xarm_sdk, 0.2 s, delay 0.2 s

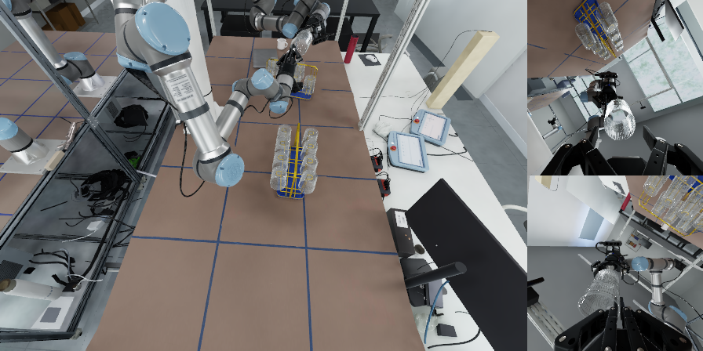R 493 -50 499, 19 92 35, -79 36 -50, 8. L 556 34 518, -35 -94 0, 81 -31 49, 88. Camera 403 -1122 1004, -2 57 -82, 100 5 1
right.set_servo_cartesian([492.6, -50.1, 498.9, -55.1, 52.3, 17.0])
right.set_gripper_position(75)
left.set_servo_cartesian([556.3, 33.5, 517.7, 90.2, 60.4, -20.5])
left.set_gripper_position(850)

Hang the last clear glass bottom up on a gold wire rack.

right.set_servo_cartesian([497.3, -32.8, 501.8, -55.2, 52.4, 16.9])
right.set_gripper_position(0)
left.set_servo_cartesian([550.7, 18.8, 518.6, 90.3, 60.3, -20.5])
left.set_gripper_position(849)
